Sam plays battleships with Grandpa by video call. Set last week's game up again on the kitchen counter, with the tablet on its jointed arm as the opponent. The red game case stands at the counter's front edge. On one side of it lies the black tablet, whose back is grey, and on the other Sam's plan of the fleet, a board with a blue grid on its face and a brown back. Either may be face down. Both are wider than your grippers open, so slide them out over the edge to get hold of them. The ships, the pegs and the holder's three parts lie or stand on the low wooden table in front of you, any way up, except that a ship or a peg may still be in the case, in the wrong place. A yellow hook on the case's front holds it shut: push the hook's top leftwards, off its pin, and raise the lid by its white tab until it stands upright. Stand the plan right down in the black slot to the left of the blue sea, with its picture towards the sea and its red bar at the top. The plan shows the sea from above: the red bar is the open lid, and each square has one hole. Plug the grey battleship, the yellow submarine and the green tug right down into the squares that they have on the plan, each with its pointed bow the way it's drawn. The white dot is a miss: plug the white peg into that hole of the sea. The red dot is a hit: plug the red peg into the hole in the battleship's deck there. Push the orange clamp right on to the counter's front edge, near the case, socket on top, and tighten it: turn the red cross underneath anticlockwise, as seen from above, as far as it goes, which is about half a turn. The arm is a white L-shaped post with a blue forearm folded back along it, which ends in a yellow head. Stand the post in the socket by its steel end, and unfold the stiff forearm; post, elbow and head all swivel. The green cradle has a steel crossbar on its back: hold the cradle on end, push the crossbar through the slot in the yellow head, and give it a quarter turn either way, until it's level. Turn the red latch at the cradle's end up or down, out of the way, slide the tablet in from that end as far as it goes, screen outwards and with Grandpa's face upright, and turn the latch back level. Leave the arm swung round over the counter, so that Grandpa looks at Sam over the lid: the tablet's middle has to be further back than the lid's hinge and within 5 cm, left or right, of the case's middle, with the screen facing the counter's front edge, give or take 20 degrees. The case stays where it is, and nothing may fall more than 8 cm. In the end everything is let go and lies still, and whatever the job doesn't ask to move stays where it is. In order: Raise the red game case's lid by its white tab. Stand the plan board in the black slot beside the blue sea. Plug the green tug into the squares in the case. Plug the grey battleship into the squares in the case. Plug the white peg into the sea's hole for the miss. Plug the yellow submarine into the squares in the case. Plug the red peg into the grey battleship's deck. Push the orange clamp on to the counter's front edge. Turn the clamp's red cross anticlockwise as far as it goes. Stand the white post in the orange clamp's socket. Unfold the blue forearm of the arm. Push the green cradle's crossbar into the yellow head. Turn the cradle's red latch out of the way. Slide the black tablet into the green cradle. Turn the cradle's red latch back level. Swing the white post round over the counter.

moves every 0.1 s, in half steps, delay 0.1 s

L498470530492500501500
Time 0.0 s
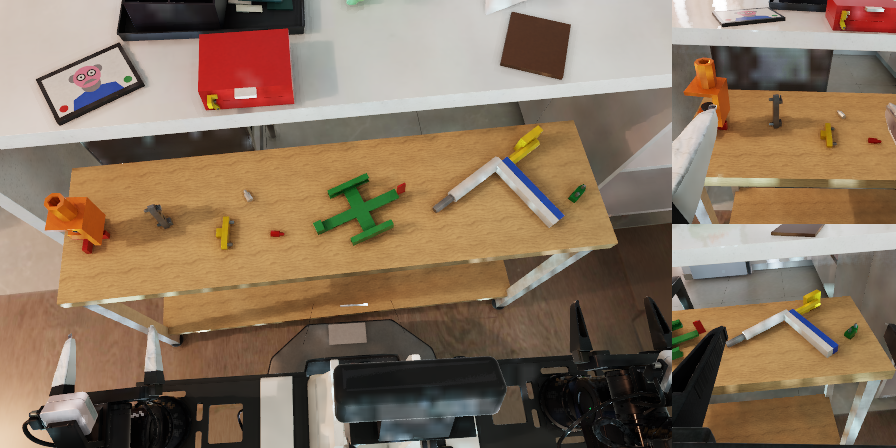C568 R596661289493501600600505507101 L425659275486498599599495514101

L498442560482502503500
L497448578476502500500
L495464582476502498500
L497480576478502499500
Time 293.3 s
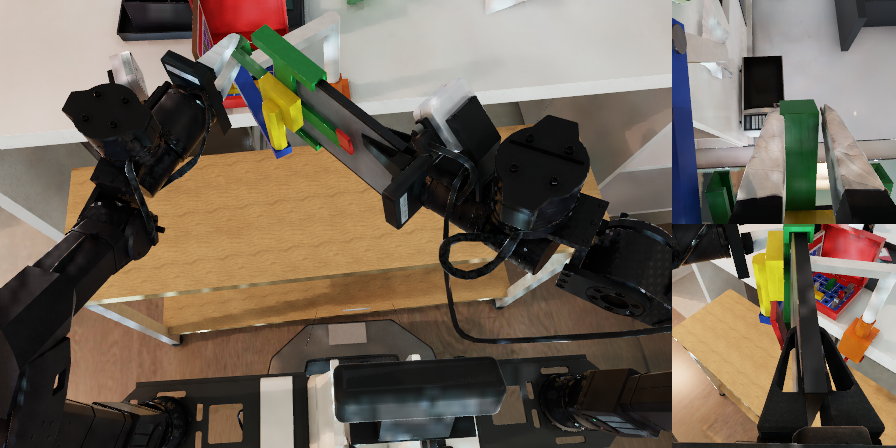C568 R508602316428524565567499574009 L471610352548498588500400498023

L500500500500500500478
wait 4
R500500500502500500514
R500500500502500500510
R500502498500500500507
R500508498
R500508500
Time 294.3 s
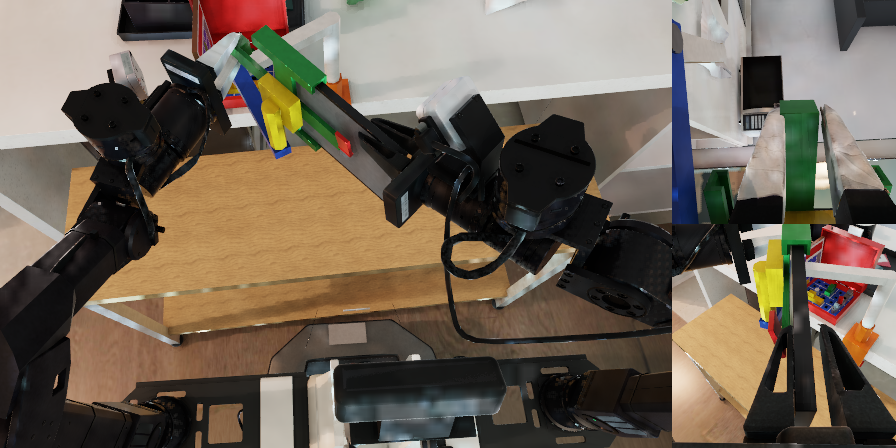C568 R508601316428522565567499574018 L471610352548497588500400497022

R500506500
R502498496
R506488494
R504486496500500500482
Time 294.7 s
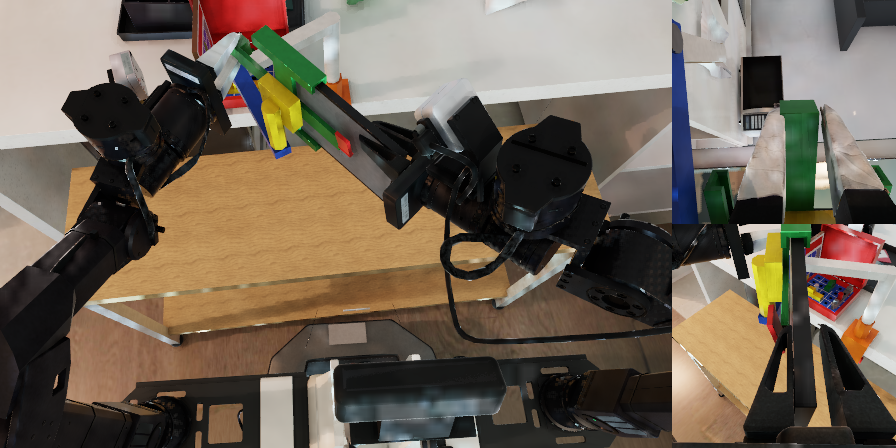C568 R508602316428524565567499574018 L471610352548497588500400497022

R502488498502500502482
R500494498500500502492
R500496498500500502492
R500494498500500502492
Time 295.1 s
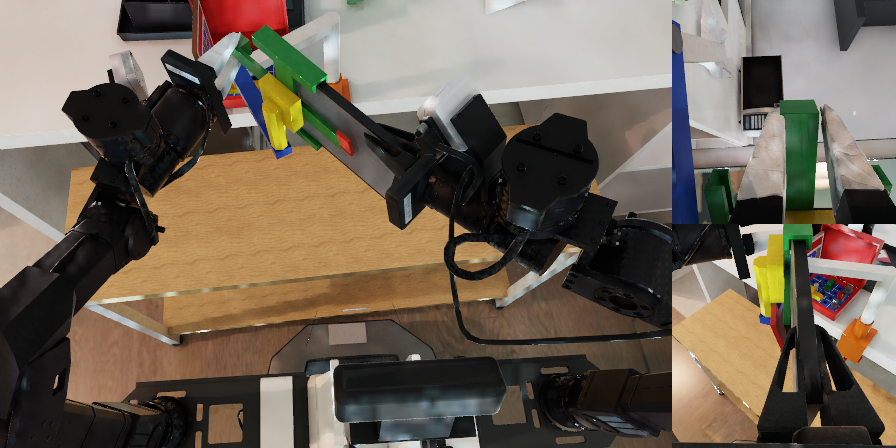C568 R508601315428524565567499574009 L471610352548497588500400497022

R502494500
R502494500
R500494498
R500496498
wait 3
R489496509498502498492
R479494517498502496492
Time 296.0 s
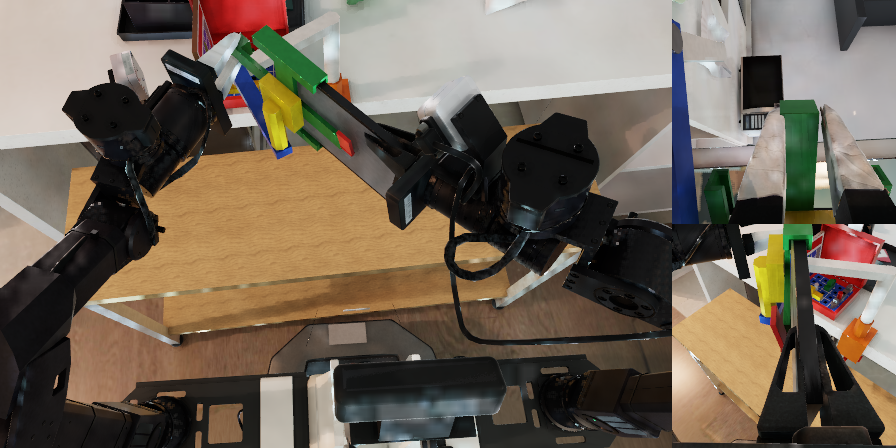C568 R508601315428524565567499574009 L471610352548498588499400498022

R466496528
R460496533500502498492
R457498537
R462498536
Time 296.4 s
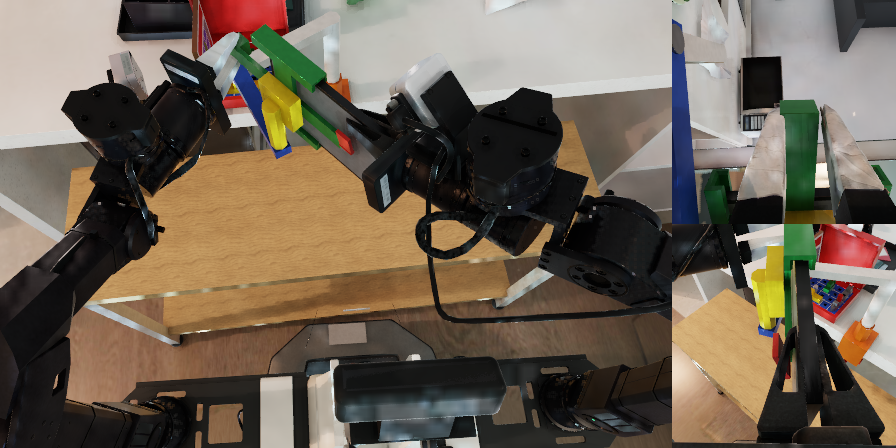C568 R503600320430527566568499573009 L471610352547497588499400497022

R472502526
R477502520
R481500519
R481500519
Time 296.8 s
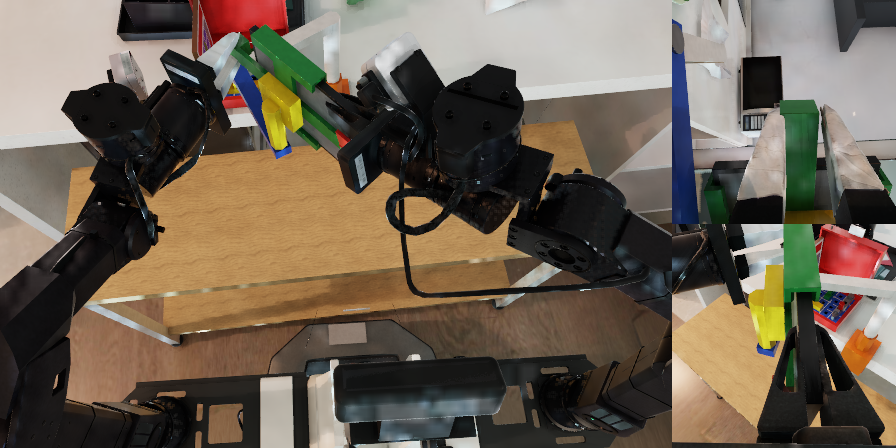C568 R498600324430527566569499573009 L471610352548497588499400497022

R485500515
R485500513
R485500513
R489500509
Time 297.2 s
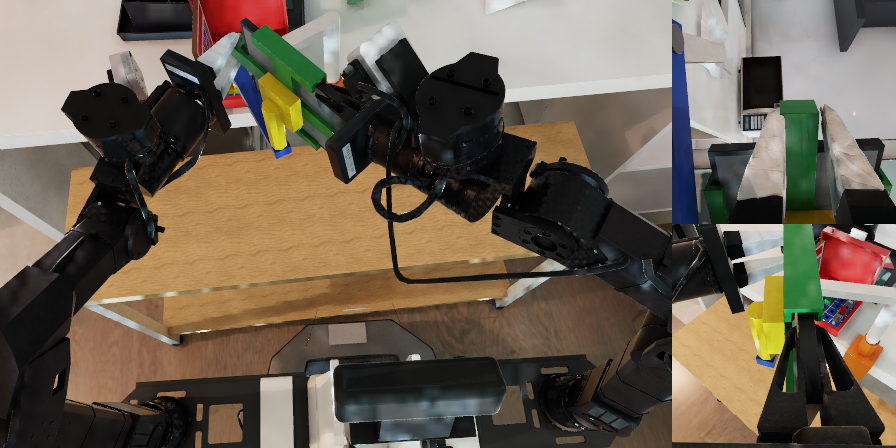C568 R496600327430527566569499573009 L471610352548497588499400497022

R489500509
R489500511
R489500509
R494500506
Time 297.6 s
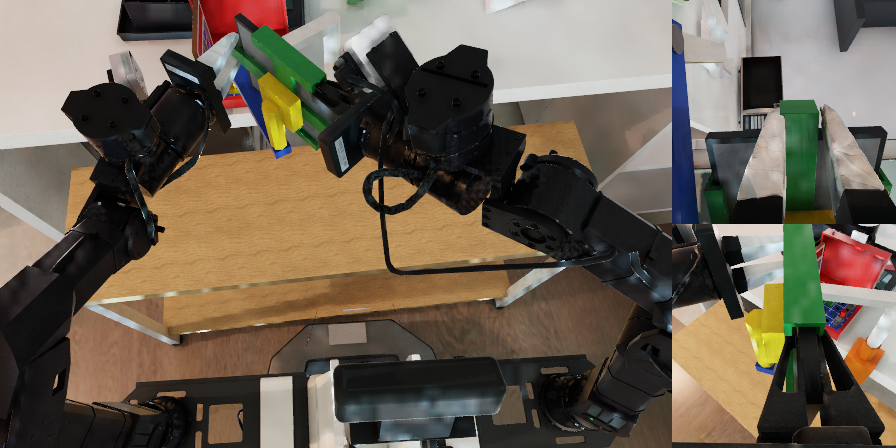C568 R494600328430527566569499573009 L471610352548497588499400497022

R496500504
R496500504
R498500504
hold
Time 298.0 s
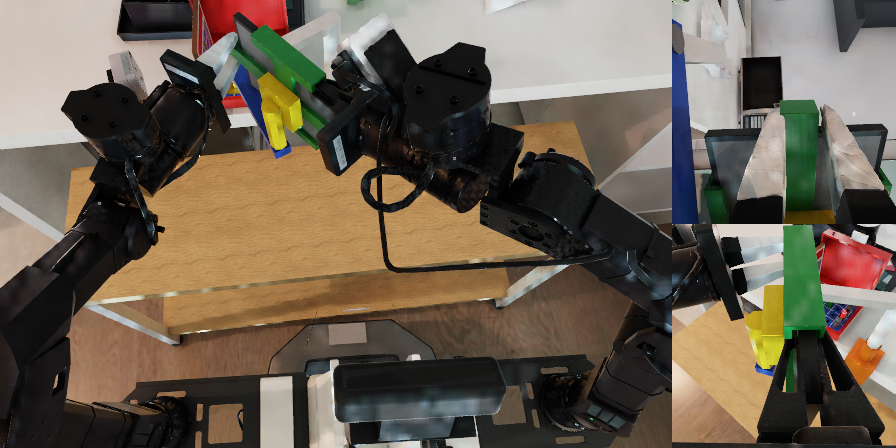C568 R494600328430527566569499573009 L471610352547497588499400497022

hold
hold
R498498500502500502514
R498498500500500502513
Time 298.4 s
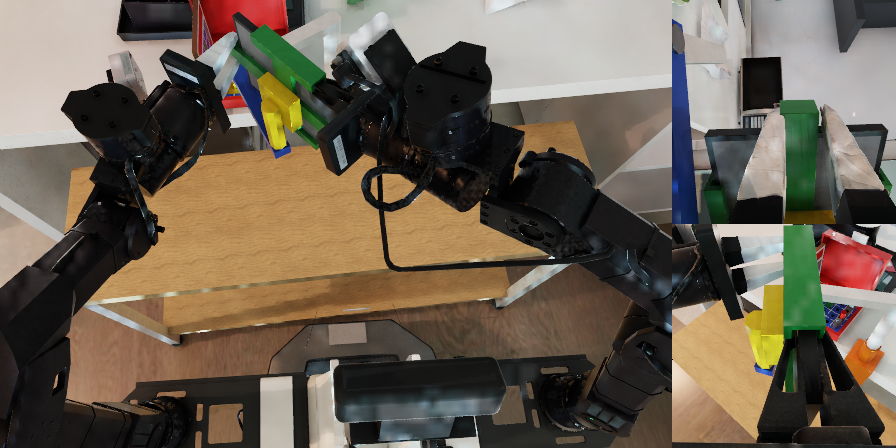C568 R494600328430527566568499573010 L471610352547497588499400497022

R500502500500500498510
hold
hold
hold
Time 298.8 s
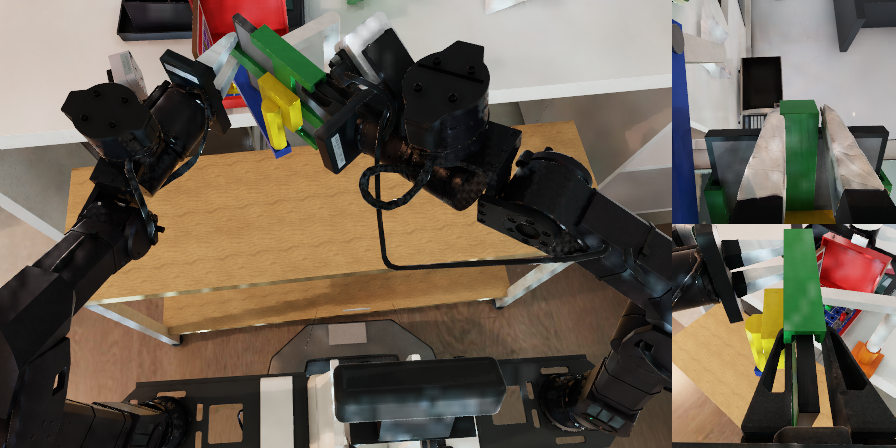C568 R493600329430526566568498573020 L471610352547497588499400498022

R521494479
R543486459
R541484463
R537482454502498502510
R538488446502498502510
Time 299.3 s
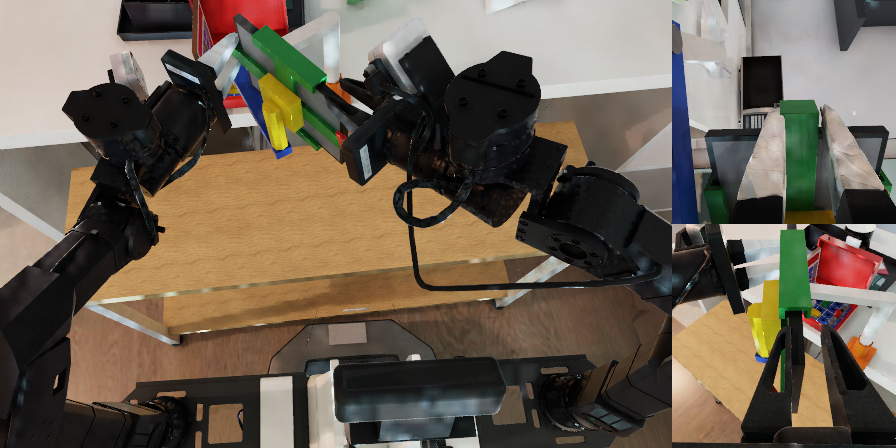C568 R500596323430524567568498573022 L471610352548497588499400497022

R527500456500496500506
R511500453511494509500
R496512444523492516500
R501546452526496508500
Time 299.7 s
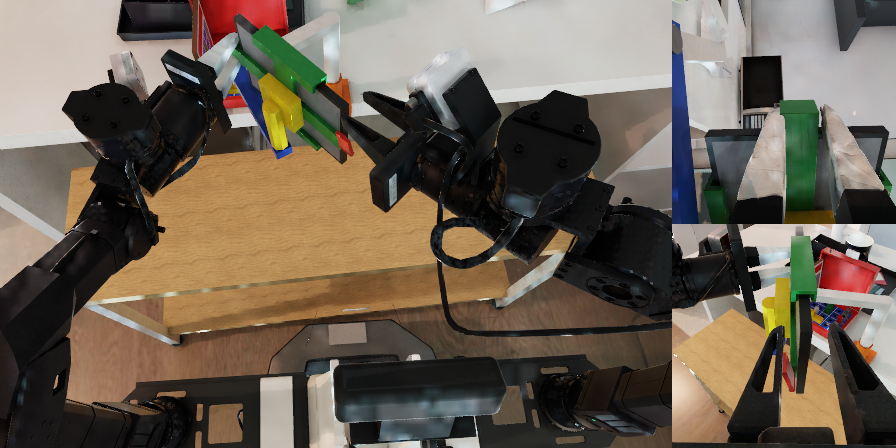C568 R504593315427515567567498574029 L471610352548497588499400497022

R514560473524502500500
R519560487520506495500
R514548495515502493500
R510540501511500491500
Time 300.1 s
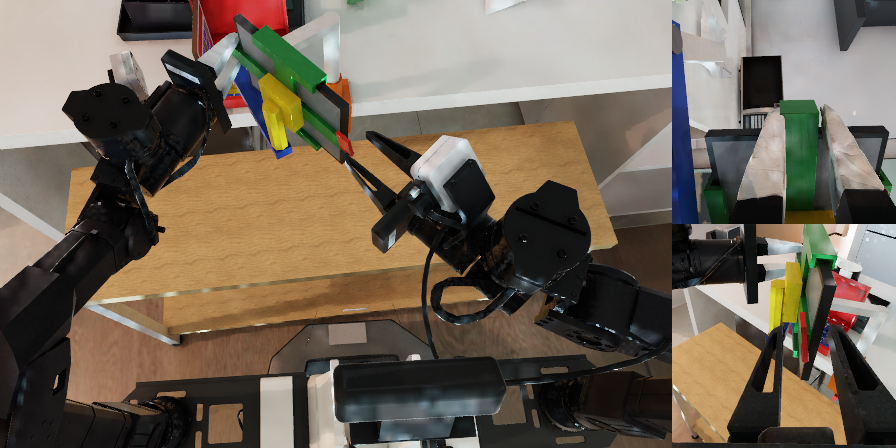C568 R505601311427502569568487572029 L471610352548497588499400497022

R508534507509500491500
R508530507507500492500
R508528507505502492500
R506526506505502492500
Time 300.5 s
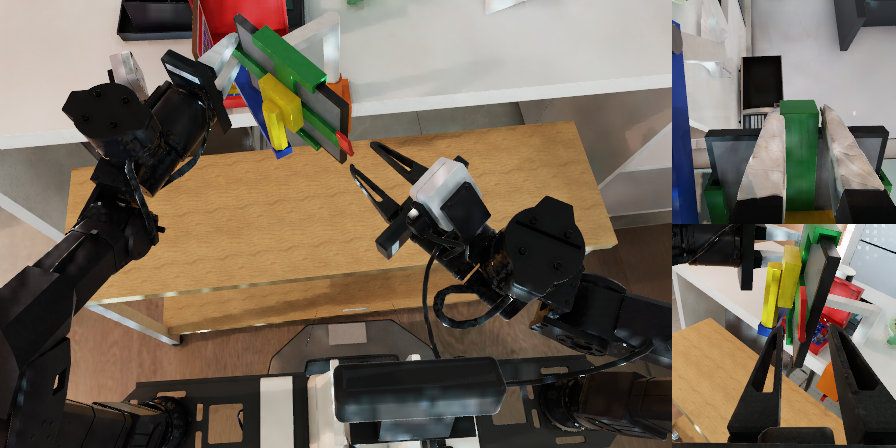C568 R507605311427500569567479571029 L471610352548497588499400497022

R506524506505500492500
R506524506505500492500
R506522504502502494500
R502516502
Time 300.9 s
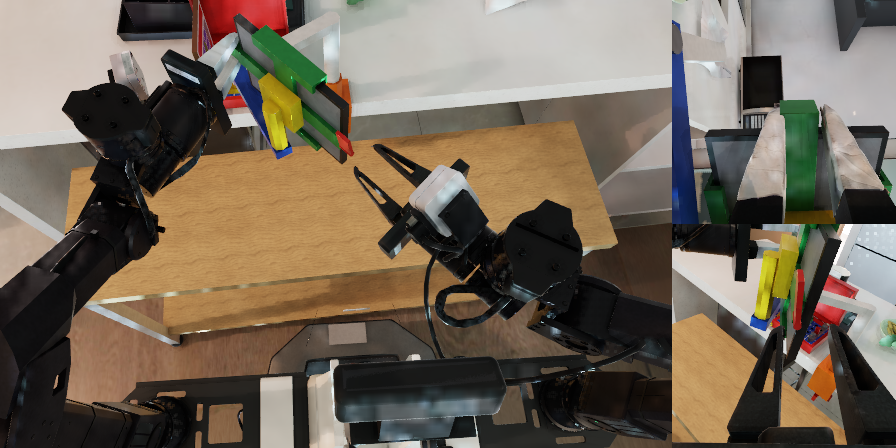C568 R508608312428500569567475570029 L471610352548497588499400497022

R500512502
R500510502
R500510502
R500510502
R500508502
R500508500
R500504500
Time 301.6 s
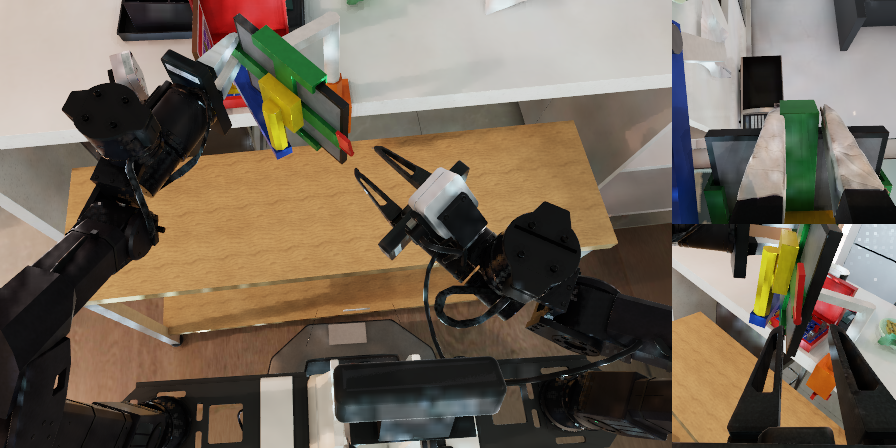C568 R508609312428500569567474570029 L471610352548497588499400497022

hold
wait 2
R487504513504498498500
R472506526508496497500
R468508532
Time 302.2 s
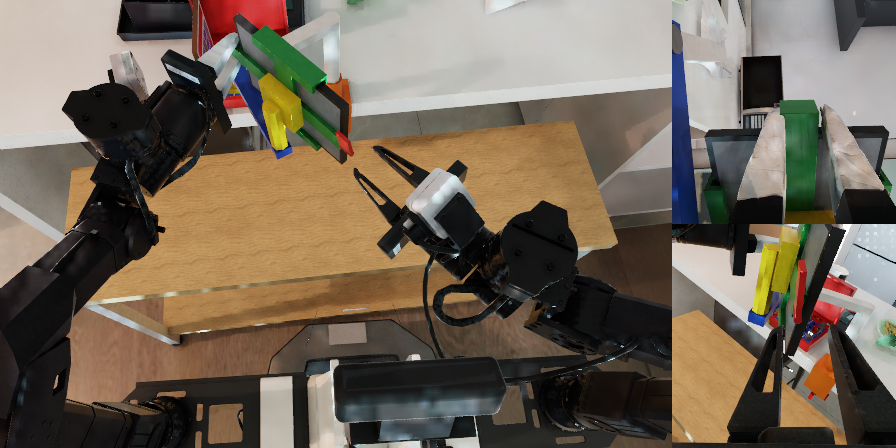C568 R507610313427500569566472570029 L471610352548497588499400497022

R470504530
R483498517500500502470
R493496508502500502470
R498496502502500502484
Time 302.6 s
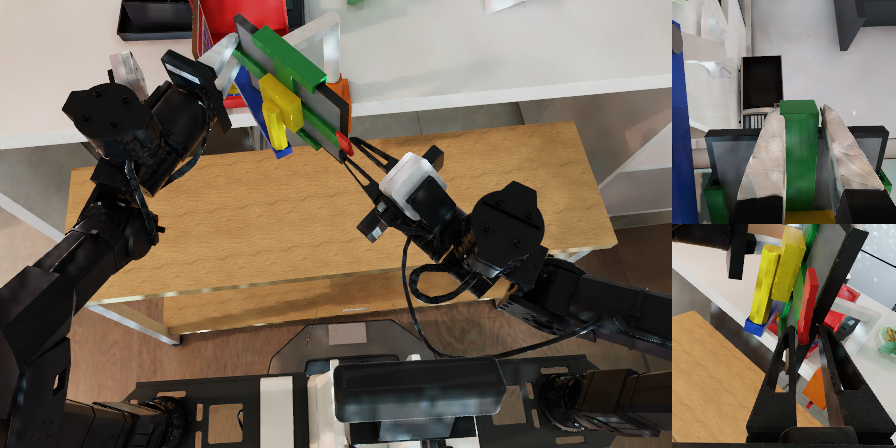C568 R503611317427500569565470570011 L471610352548497588499400497022

R500494500502500502495
R500492500500500502495
R500492500
R500494500474498526495
R498496500451498551495
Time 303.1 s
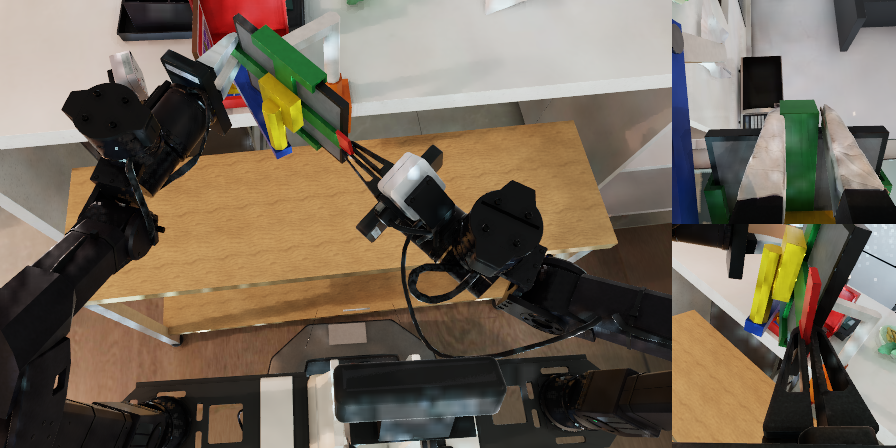C568 R502611317427500568566475571005 L471610352548497588499400498022

R500496502442500558495
R502496502440500560495
R502496502440500560495
R502498502440502558496
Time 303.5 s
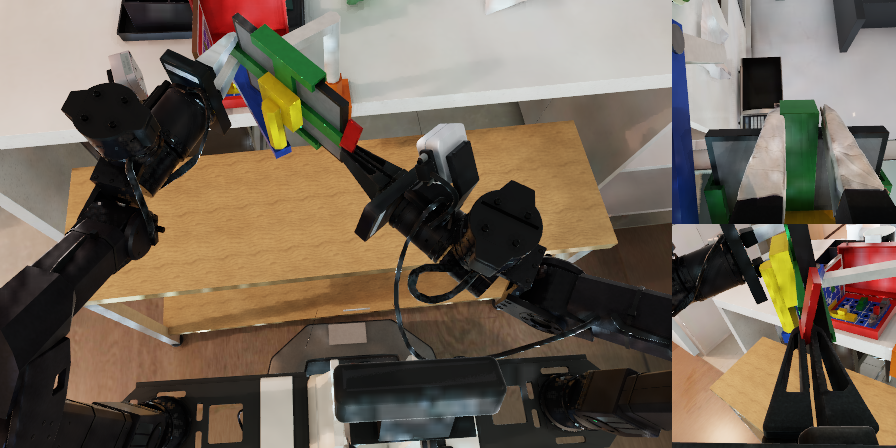C568 R502611317426499568564533570005 L471610352547497588499400497022

R504498504440502558496
R504498504440502556495
R506498506440502556496
R506500506438502556496
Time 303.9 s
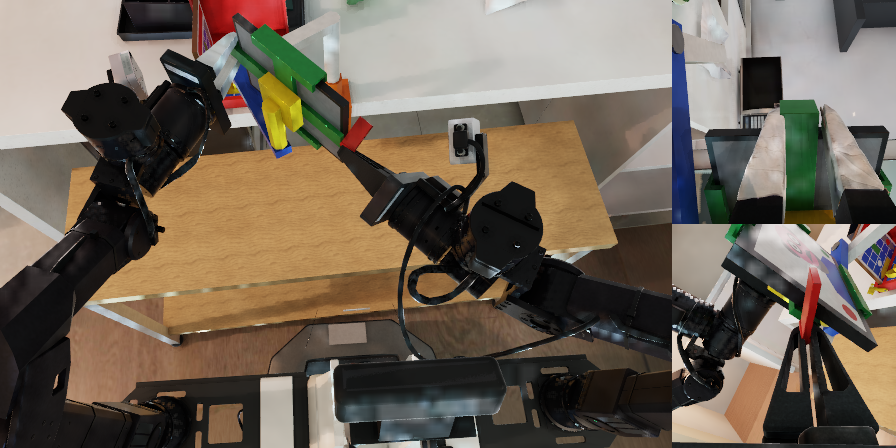C568 R501610316426498567538582544005 L471610352547497588499400497022

R506502506438504556496
R506502506438504556496
R506504506466504532520
R505504508491504507520
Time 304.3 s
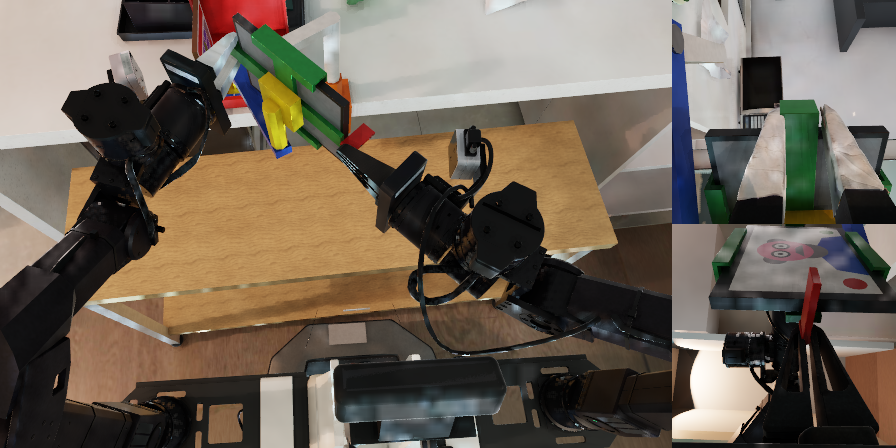C568 R502610316426498568501600505007 L471610352548497588499400497022

R504504506498502500514
R502506502
R502504500
R502506500
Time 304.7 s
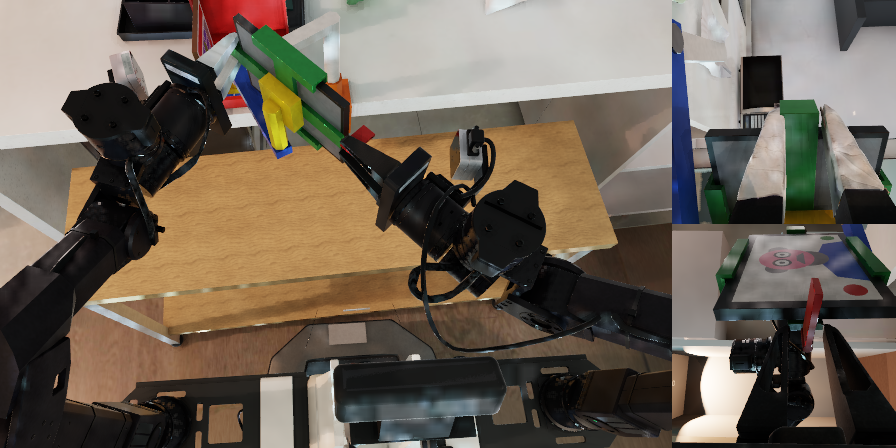C568 R502610317427497569499600503023 L471610352548498588499400498022

R500504500
R511504491
R519504483
R523500480
R519496481
R513498481
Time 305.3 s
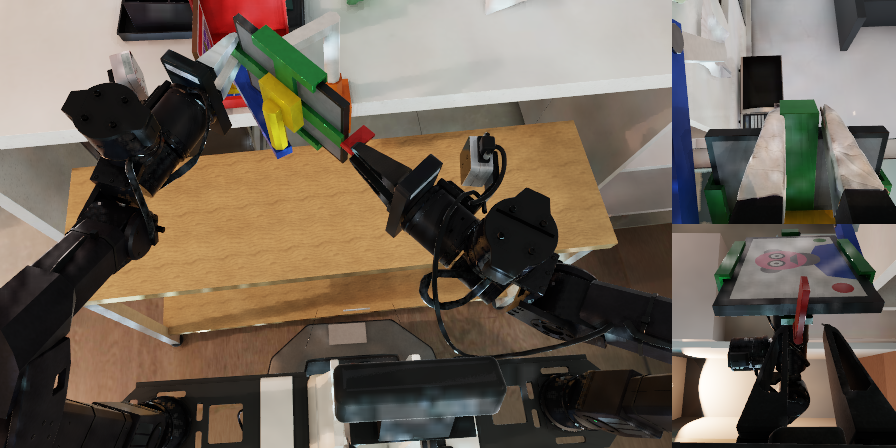C568 R506610316428498569500600502023 L471610352548498588499400498022

R511500483
R511498485
R511498485
R511500485
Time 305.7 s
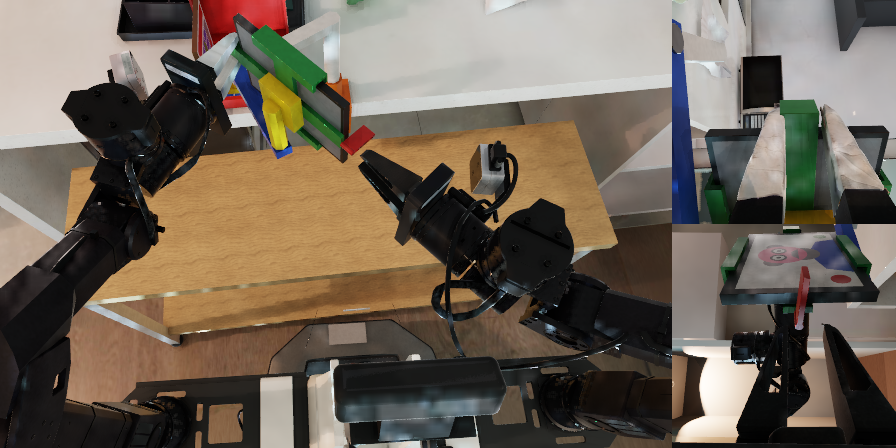C568 R508610313428498569499600502023 L471610352548498588499400498022

R507502488
R502500494
R500500496
R498500496
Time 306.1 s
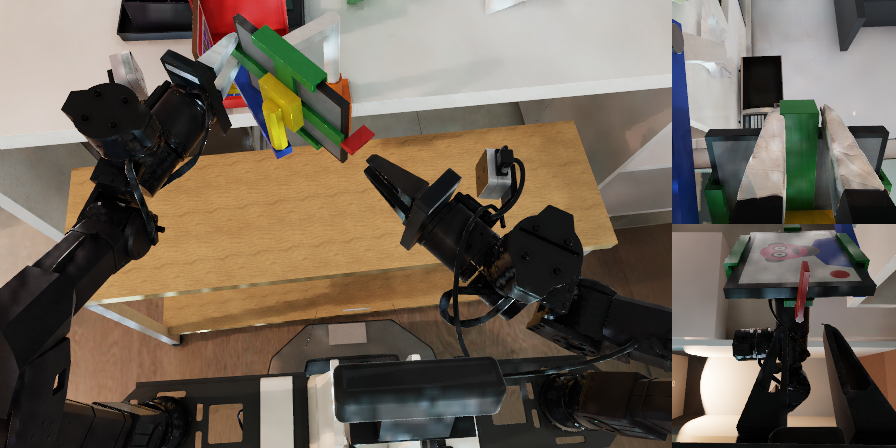C568 R509610312428498569499600502023 L471610352548497588499400498022

R498500496
hold
hold
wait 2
R518502523505494486529 L494500506500506500490
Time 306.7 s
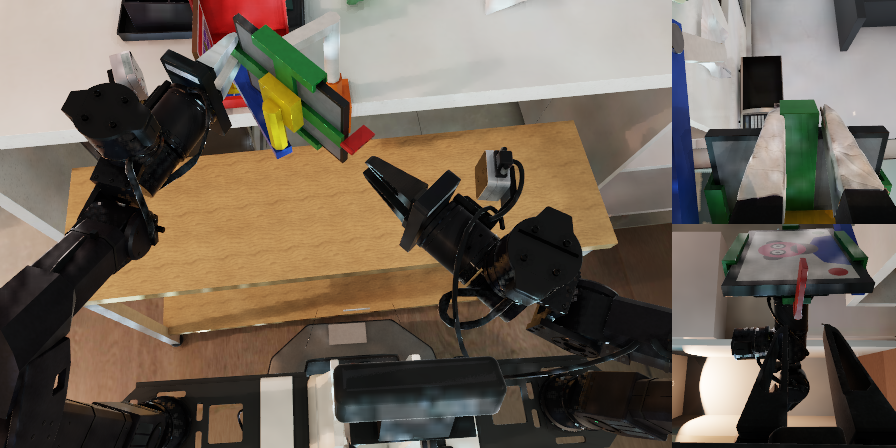C568 R509610312428498569500600502023 L471610352548497588499400498022

R537502547510488475529 L487500511500512500490
R539494549509496483517 L487502511500510500490
R529496550511494483500 L481502519500514500490
R518508553514484475500 L476502526498522500490
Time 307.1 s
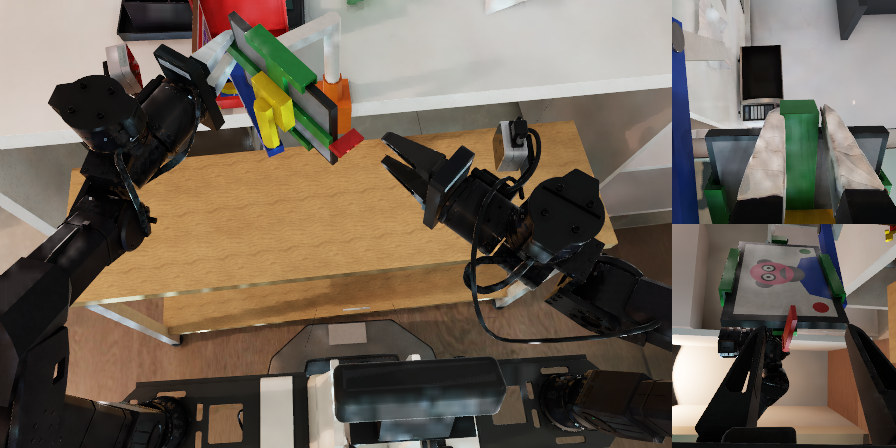C568 R513611317423504564512599508051 L470610353554497584499400497022

R517514577518486473500 L466502536498524500490
R504520584520486475500 L465502540500524500490
R492526586520484477500 L467502540500522500490
R488530585521484479500 L469504540498522500490
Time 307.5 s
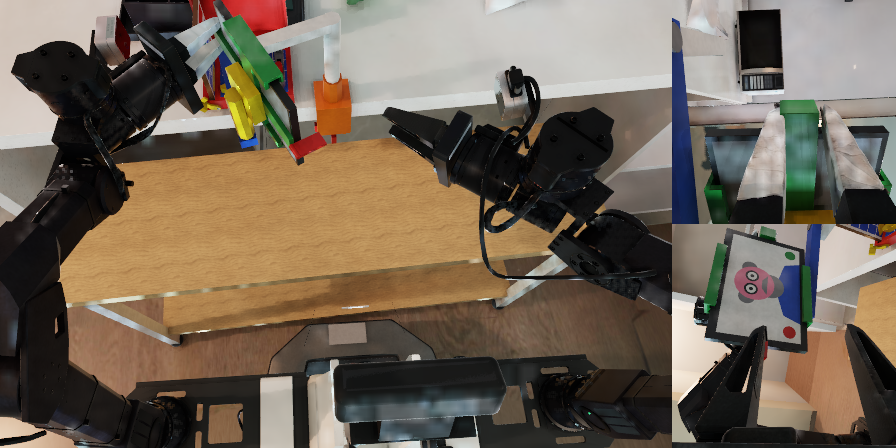C568 R515613329416510554527593524051 L466610358569498573499400498022

R492524560513492487500 L478504531498514500490
R492524560515492489500 L480504531500514498490
R486522563523484487500 L482504533500520498490
R492516558519490491500 L484506531498516500490
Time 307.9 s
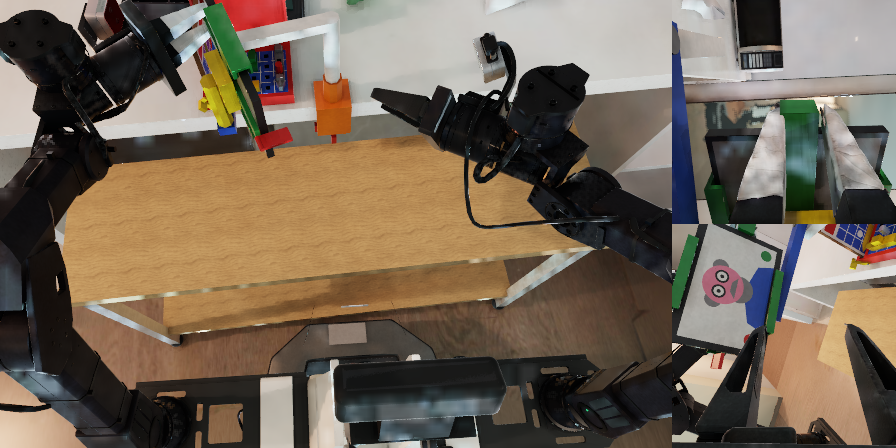C568 R512617340413512547533586539051 L462610363578498562499400497022

R490530561517490491500 L482506533498514500490
R486530565525484490500 L486504533498520500490
R492518556520490493500 L488506529500514500490
R492534558518492493500 L486506531498512500490
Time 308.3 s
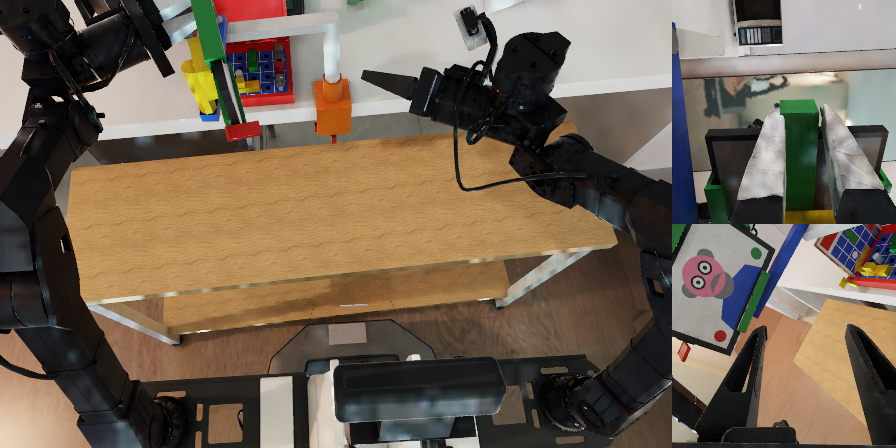C568 R510621350410511541534577554051 L460610368585498552499400497022

R488536561527486492500 L490504531498518500490
R495520548520490495500 L492504526498514500490
R497536552518492495500 L492506524500510500490
R492538556528486494500 L497504522500512500490
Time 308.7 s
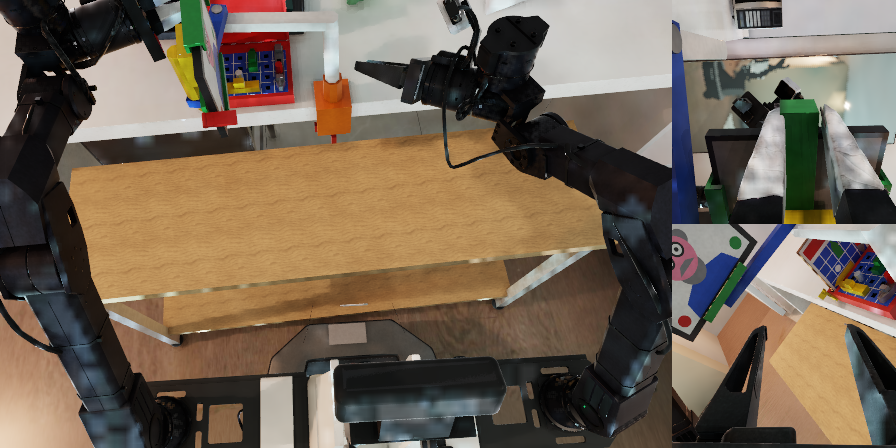C568 R508626359407510536533567567051 L458610372590498544499400498022

R494540564534486494500 L494504526500514500490
R496556566532486494500 L492506530498514498490
R496556560532486494500 L495506520498508498490
R498552556534486496500 L497506510
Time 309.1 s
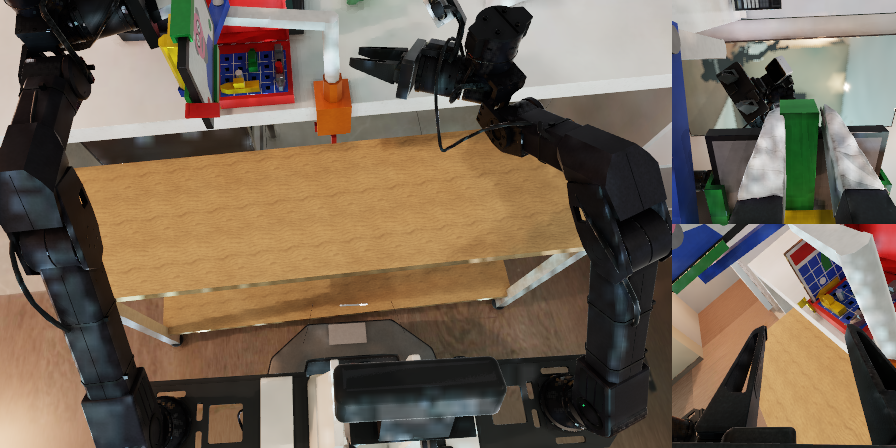C568 R506633368404506527527548584051 L457610376594498535498400498022

R501552550534486496500 L502504504
R503554546534488498500
R504538532520494499500
R504536526518494499500
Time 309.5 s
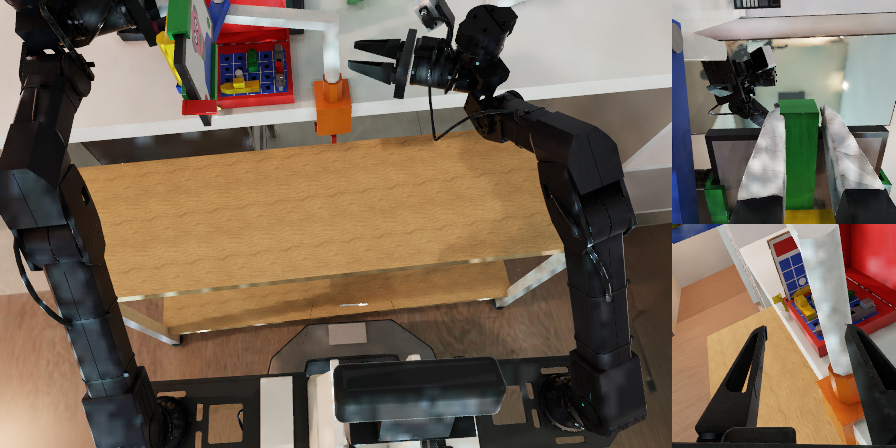C568 R505641376402503520520527594051 L456610377594498535498400498022

R505530522524492500500
R506528524524492500500
R507524518514496499500
R507522515510498499500
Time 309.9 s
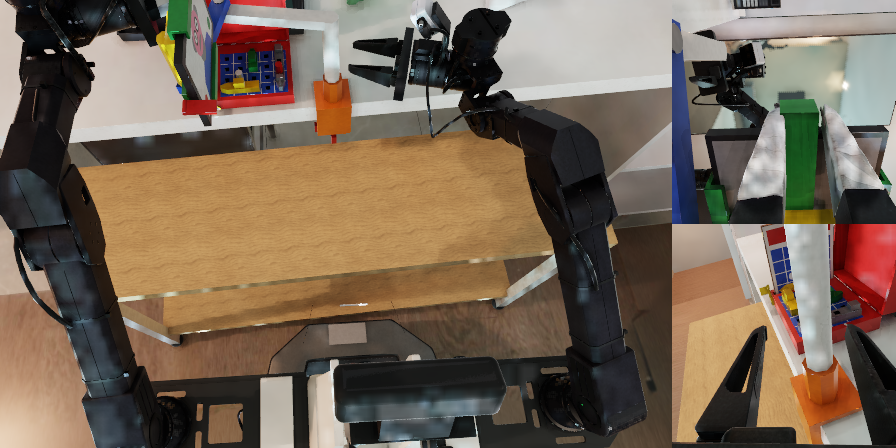C568 R505646380401501515515514598051 L457610377594498535498400498022

R505518510512496499500
R507514511514496501500
R507514511514496501500
R507520513512496501500
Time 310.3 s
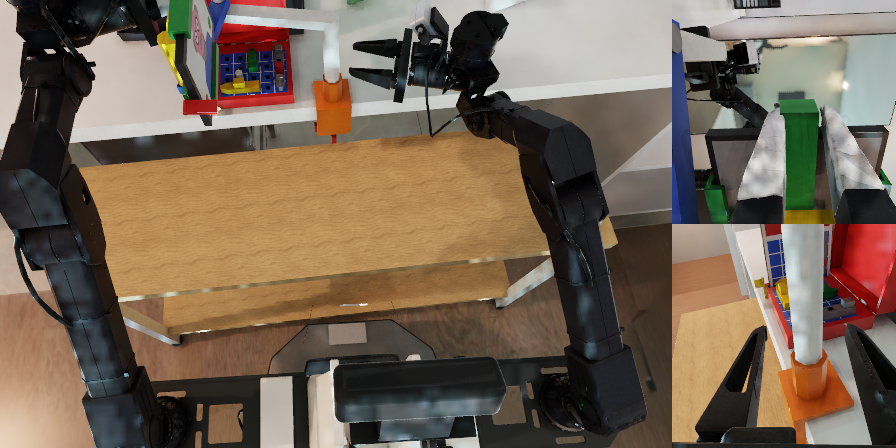C568 R505649381401501513513507599051 L457610377594498535498400498022

R505518512512496501500
R505514510510498499500
R506508506506498498500
R506502502
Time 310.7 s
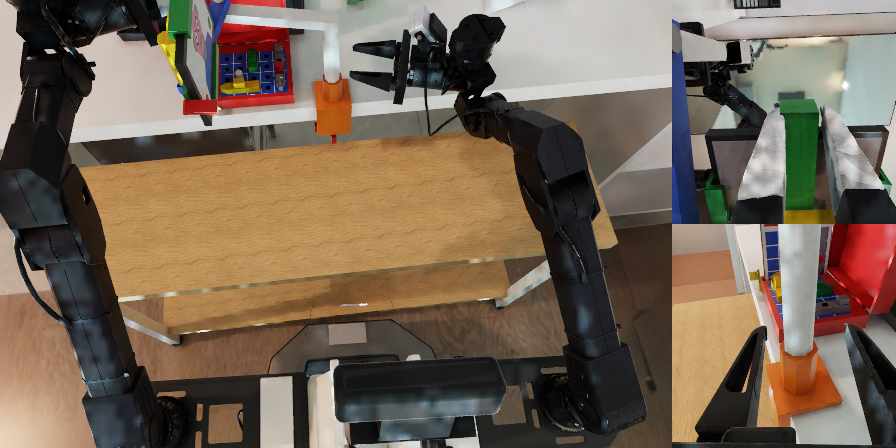C568 R506652383401500511511501599051 L457610377594498535498400498022

R506502504
R506502504
R506502502
R504502502
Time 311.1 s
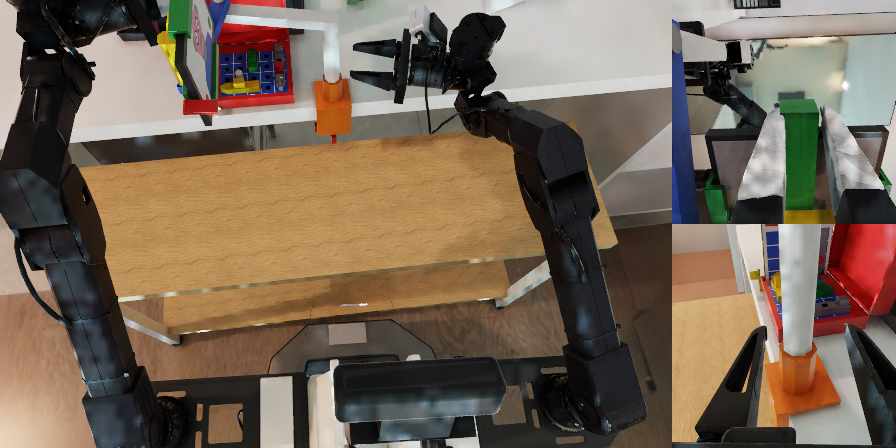C568 R506651383401500511511500599051 L457610377594498535498400498022

hold
hold
hold
hold
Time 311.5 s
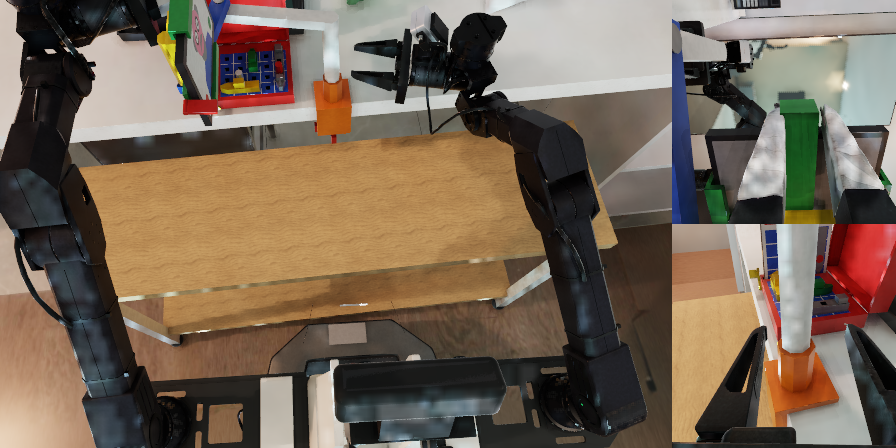C568 R506652383401500511511500599051 L457610377594498535498400498022

hold
L500500500500500500517
L500500500500500500517
L500500498500500500514
L496496496
L496494496
